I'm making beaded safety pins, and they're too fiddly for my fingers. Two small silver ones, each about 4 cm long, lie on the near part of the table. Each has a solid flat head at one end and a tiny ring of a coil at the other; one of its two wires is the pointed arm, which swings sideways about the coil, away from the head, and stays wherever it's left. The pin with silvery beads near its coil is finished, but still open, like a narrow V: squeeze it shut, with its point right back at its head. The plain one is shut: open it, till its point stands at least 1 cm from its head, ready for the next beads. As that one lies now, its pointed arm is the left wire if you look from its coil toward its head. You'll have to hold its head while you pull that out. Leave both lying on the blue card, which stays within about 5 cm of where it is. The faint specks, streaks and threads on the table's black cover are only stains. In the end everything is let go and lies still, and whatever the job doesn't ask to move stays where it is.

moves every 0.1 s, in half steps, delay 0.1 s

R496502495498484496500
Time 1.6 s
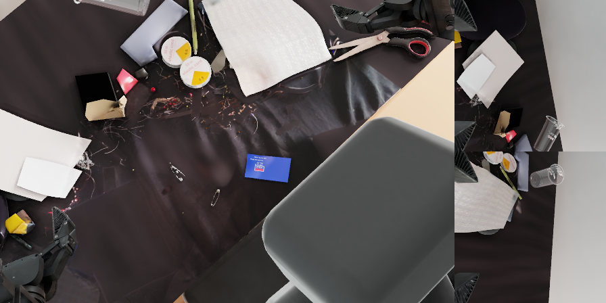C579 R549704363437560549562501578108e619687262 L418706263472560575592496538108e495690171

R492502487496468495500
R492504480498464492500
R488510472497464491500
R476512457497464491500
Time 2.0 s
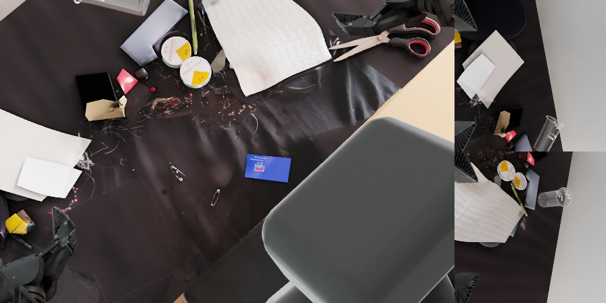C579 R546704359430564533544501590108e627683268 L418706263472560575592496538108e495690171

R470514448498464492500
R466516437497464493500
R466518437496466492500
R473514452497476493500
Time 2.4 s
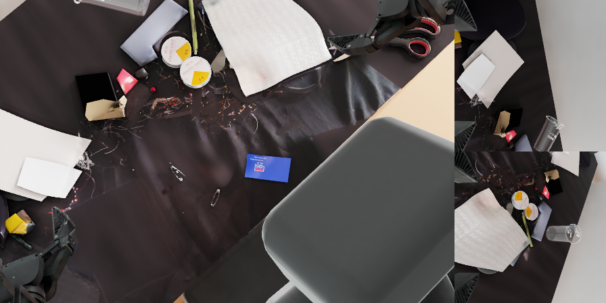C579 R540706348428568514520500598108e634678273 L418706263472560575592496538108e495690171

R471514453499478494500
R465514442501474496500
R467514443501474496500
R468514441499476494490
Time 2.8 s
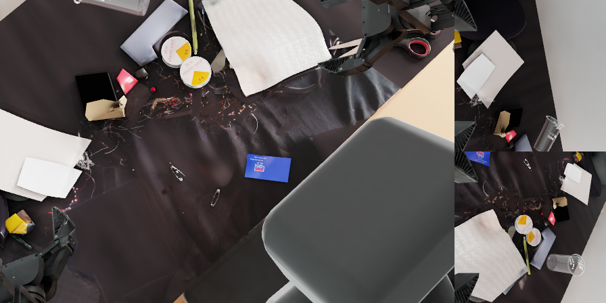C579 R534709338429570502503500600108e637674278 L418706263472560575592496538108e495690171

R465516439500474493490
R461516437502474494491
R460516438501474496490
R461516437501474496493
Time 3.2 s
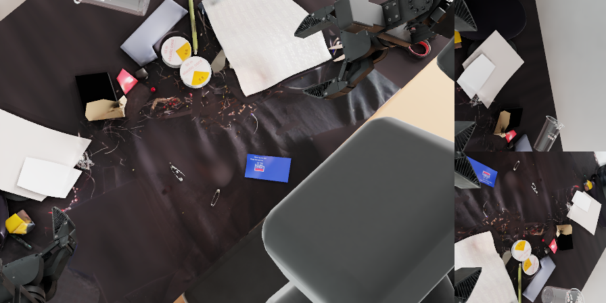C579 R526713324434574488483501599097e638672285 L418706263472560575592496538108e495690171

R462516439503474495500
R476508461501484498500
R476510461501486498494
R468516448501480496494e483496549
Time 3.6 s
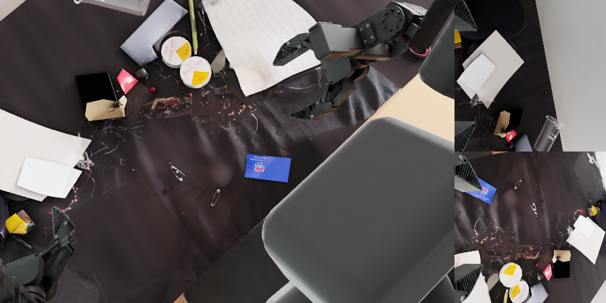C579 R521715316437575481471500596092e636671292 L418706263472560575592496538108e495690171

R463518438502474494495e472496561
R478510465502484497500
R478512465502486497494
R470520452502480497494
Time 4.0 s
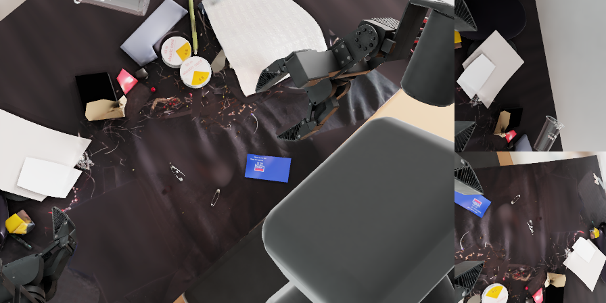C579 R515718306442577473459501591086e631671301 L418706263472560575592496538108e495690171

R462520439502474497495
R476512464502484497500
R478512465502484497494
R470520452502478497494
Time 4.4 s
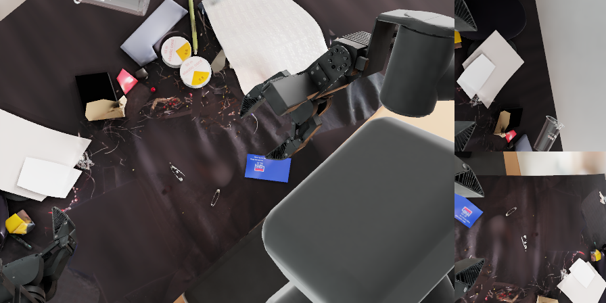C579 R510721297448579467447501585080e624673307 L418706263472560575592496538108e495690171

R465524442502474497495
R464526443505474496492
R462526442505472496493
R469524449502474497495
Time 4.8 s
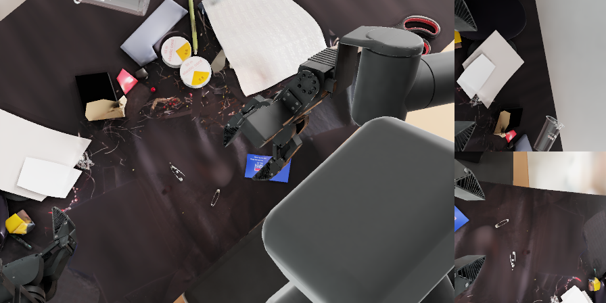C579 R503726286457581461433501574072e613676313 L418706263472560575592496538108e495690171

R470526452505472496495
R468532451507470497500
R474524460504476498500
R482526473505478496500
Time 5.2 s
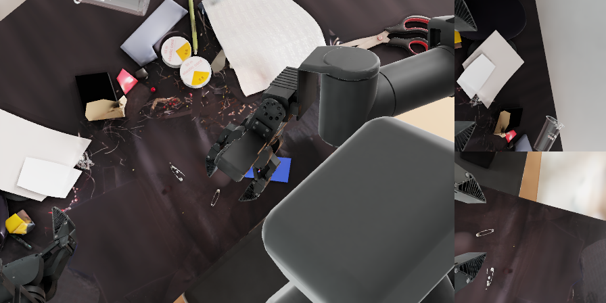C579 R497732275468583455419501558067e600679317 L418706263472560575592496538108e495690171

R483528476506476499500
R484526474504476498500
R492516487504486498500
R492514494503490499500
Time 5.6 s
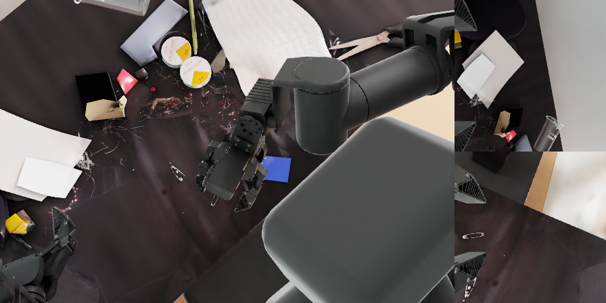C579 R495737270476585453412500547066e593679318 L418706263472560575592496538108e495690171

R496518495503490499500
R496520495503490499500
R497516493501492498500
R498514496501494498500
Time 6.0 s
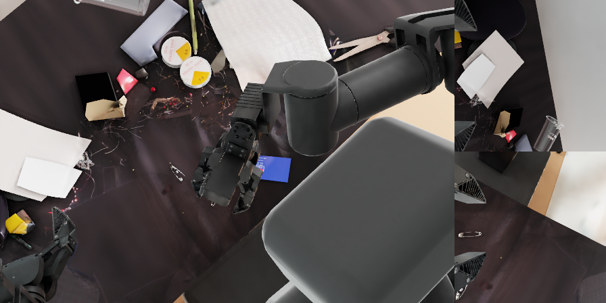C579 R494740269479586453409500541066e590679319 L418706263472560575592496538108e495690171

R496512495503492499500
R498512496503492499500
R498512496500494500500
R498508499
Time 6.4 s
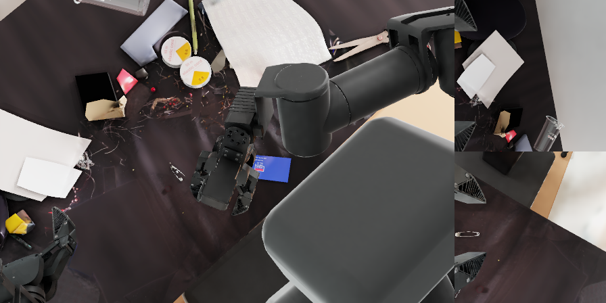C579 R493742268482586453407500536066e588679319 L418706263472560575592496538108e495690171

hold
hold
hold
hold
R494516505502498501469
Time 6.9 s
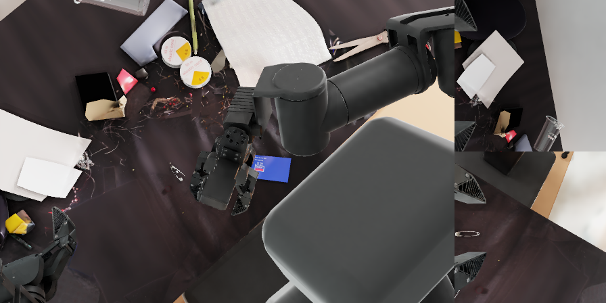C579 R493743268482586453407500536066e588680319 L418706263472560575592496538108e495690171

R492530511502496501469
R495526511501498498477
R497522508501500498487
R495520504500498500492
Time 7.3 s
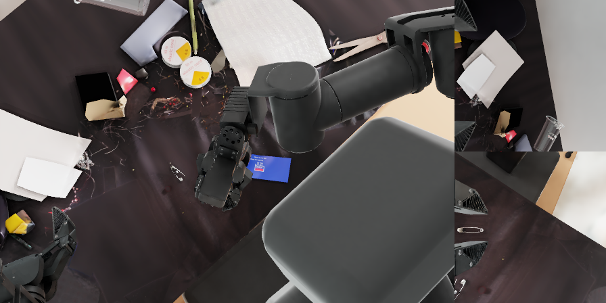C579 R492748270483587453406500534036e587680319 L418706263472560575592496538108e495690171

R498520503500498500495
R498516503
R499514502
R500512500
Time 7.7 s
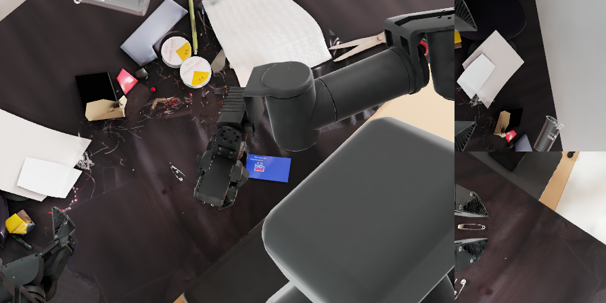C579 R491751271483587453406500533031e586680318 L418706263472560575592496538108e495690171

R501512498
R502512501
R503512502
R502508501
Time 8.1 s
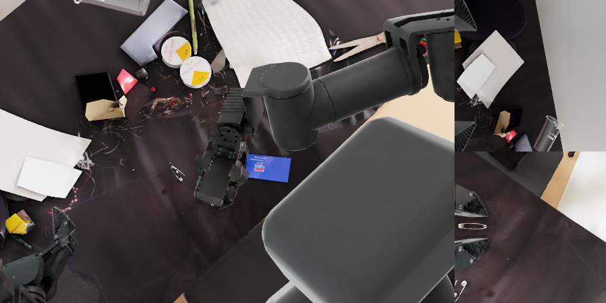C579 R491753271483587453406500533031e586680318 L418706263472560575592496538108e495690171

R503504499
R503504499
R502504501
R502504501
R503504499
R503504499
R502504501
R502504501
R503504499
R503504499
R502504501
R503504502
R504504501500502500470
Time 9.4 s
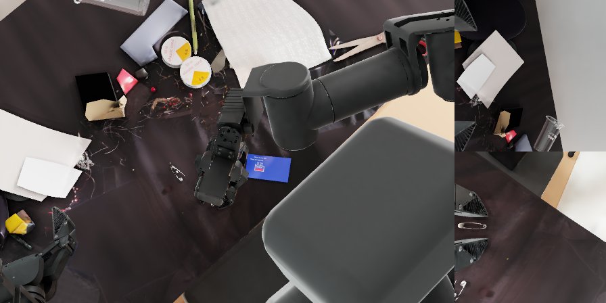C579 R491753271483587453406499533031e586681318 L418706263472560575592496538108e495690171

R502502501500502500470
R502502504501500498479
R503500507501500498494
R501500506501500498494
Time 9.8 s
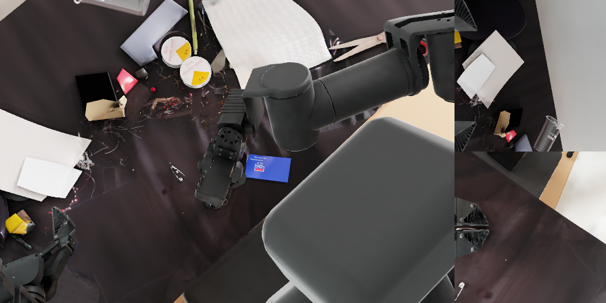C579 R491753270483586452406500533007e586681318 L418706263472560575592496538108e495690171

R501500506501502498494
R501500506
R502500504
hold
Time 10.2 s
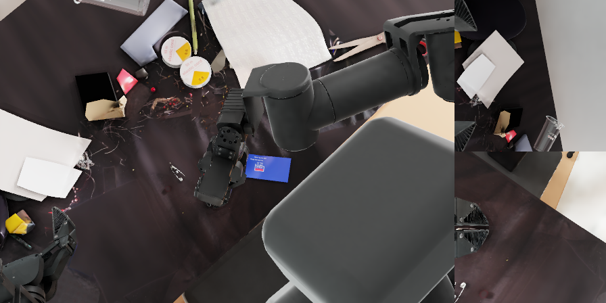C579 R491753271484586453406500533007e586680318 L418706263472560575592496538108e495690171

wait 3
R508476506502488501494
R514452507502474501494
R520448514501466503494
R530458516499464502494
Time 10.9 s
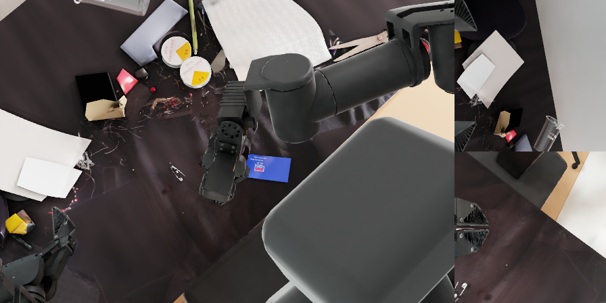C579 R494748272489587451402501522007e586678321 L418706263472560575592496538108e495690171

R542474524500464500494
R545482526502466501494
R553488529502466501494
R558492528500464500494
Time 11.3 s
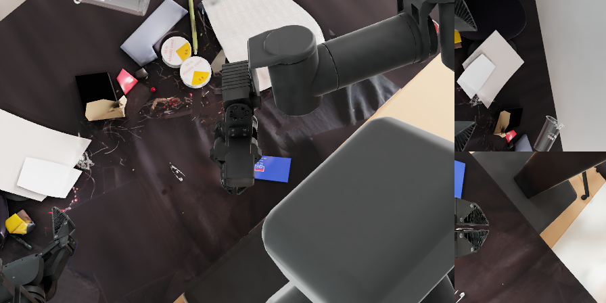C579 R504742276502587450400500496007e587672327 L418706263472560575592496538108e495690171

R557500530500464500494
R553504529500466500494
R532502517500480500494
R527504514500482500494
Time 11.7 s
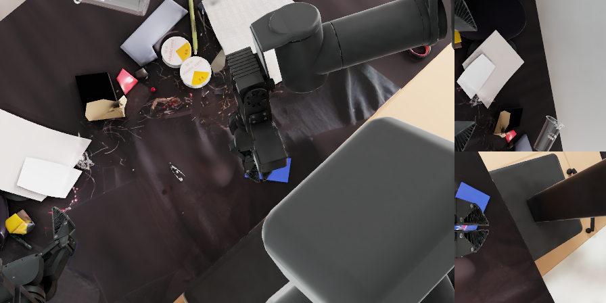C579 R515742282514587453404500473007e590668330 L418706263472560575592496538108e495690171

R532504513500476500494
R532506517500478500494
R524506512500480500494
R520506509500480500494
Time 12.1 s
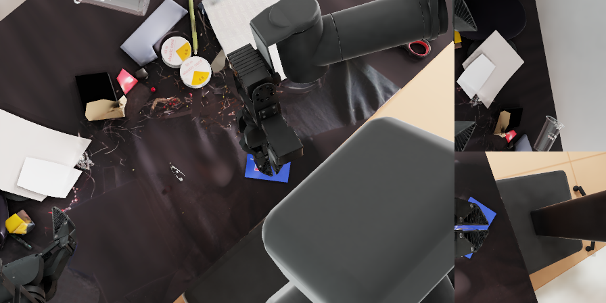C579 R521744285521587455409500459007e589666331 L418706263472560575592496538108e495690171

R513506506499482502494e482486512
R511504505500486500494e484484513
R508502506500488500494
R506504502499484502494
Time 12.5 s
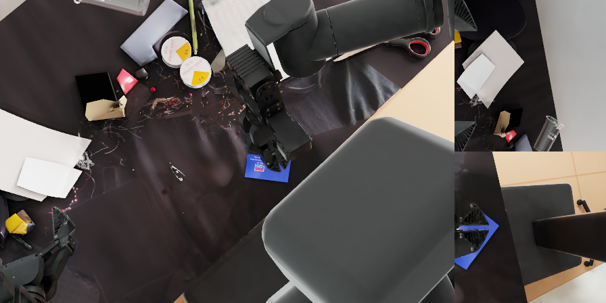C579 R524745287525587458414500449007e587665333 L418706263472560575592496538108e495690171

R507506500498480499494
R506506502500478500494
R503504499499484502494
R500502500500492500494e484488509
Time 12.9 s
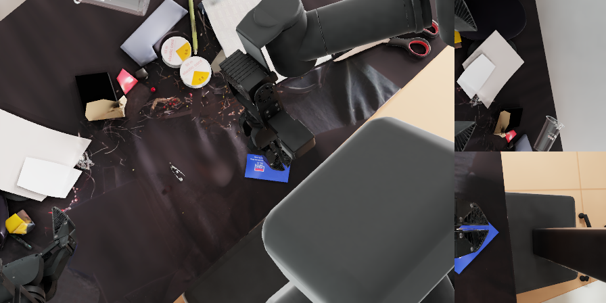C579 R526746287531587461421500438007e583665333 L418706263472560575592496538108e495690171

Re489488509
hold
hold
R498498496
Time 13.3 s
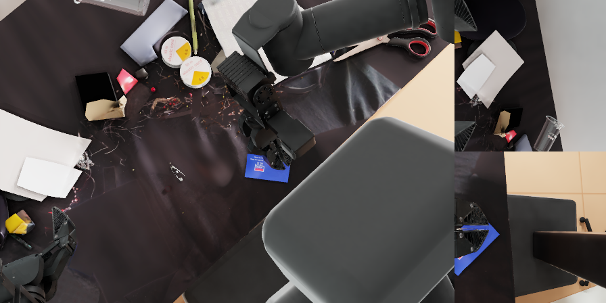C579 R526747288532587462423501437007e581664333 L418706263472560575592496538108e495690171

R499498497
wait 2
R499508494
R497516491
R498516492
R502514494
R502514497498500499494
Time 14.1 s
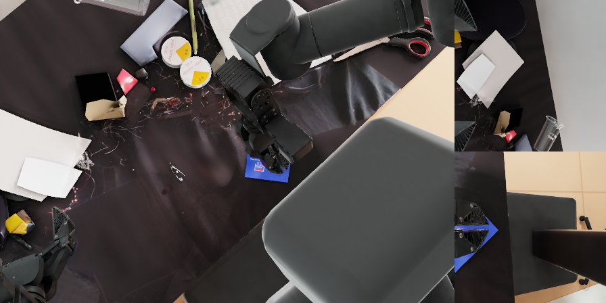C579 R525749286531587462423500437007e580665333 L418706263472560575592496538108e495690171

R501514496
R501514496e491496503
R501510498e492492504
R502508504
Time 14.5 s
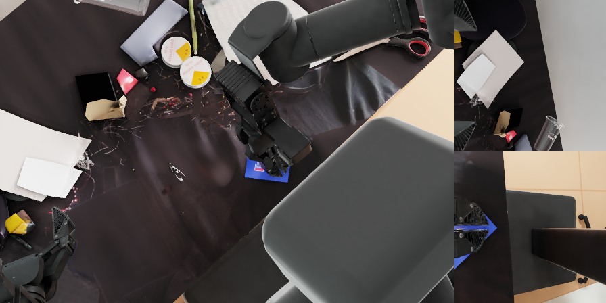C579 R525751285532586461423500437007e579665332 L418706263472560575592496538108e495690171

R501510503
R500508500
R503504499
hold
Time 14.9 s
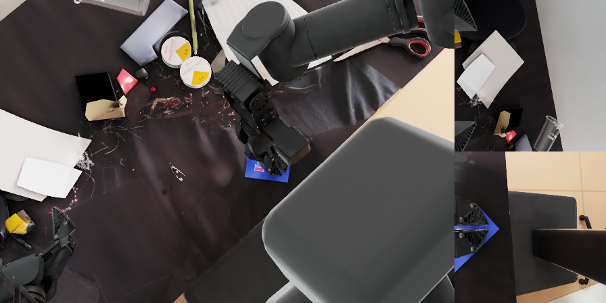C579 R525752285532586461423500437007e578665332 L418706263472560575592496538108e495690171

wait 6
R500500500499500502516
R500500500499500502516
R500500500500500500513
R497500501500500500505
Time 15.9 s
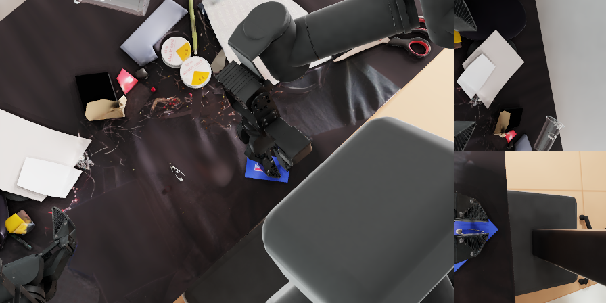C579 R526753285532586461423500437019e578665332 L418706263472560575592496538108e495690170

hold
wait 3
R500492500 L508502503497514501493
R500484500 L515504503496526499493
R502474501498512499500 L525510503494530501486
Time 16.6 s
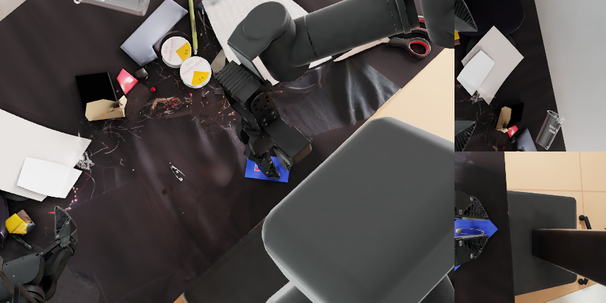C579 R526752285532586461423500436021e579664333 L420706263477561576595496532106e493689169

R502468504495526497500 L535514505494530501489
R507474507492532494500 L555522509494530501486
R508484506492536494500 L566524514494532501490
R509492504492534494500 L575526515494530498487e487476466
